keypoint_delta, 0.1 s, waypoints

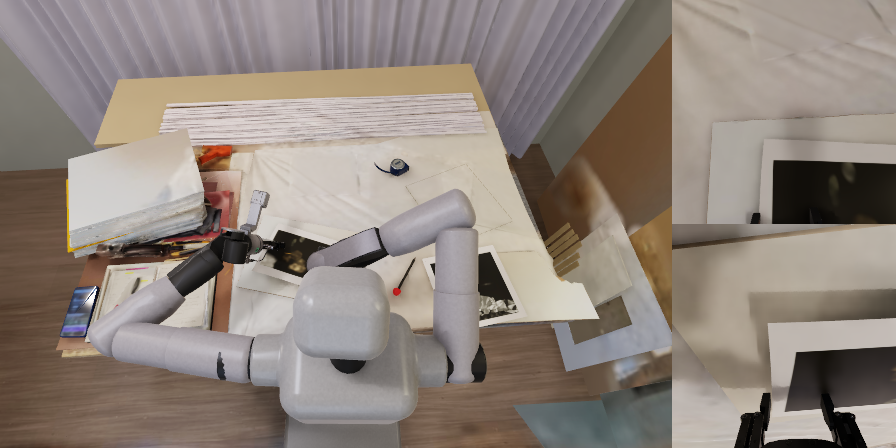R -16 1045 495, 5 88 48, -95 -11 30, 47. L -207 1043 555, 22 86 46, 96 -10 -27, 48. Camera 1083, 0 86 52, 100 1 0

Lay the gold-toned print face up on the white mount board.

R497502500491499506499497502 L504504497498500498507500497
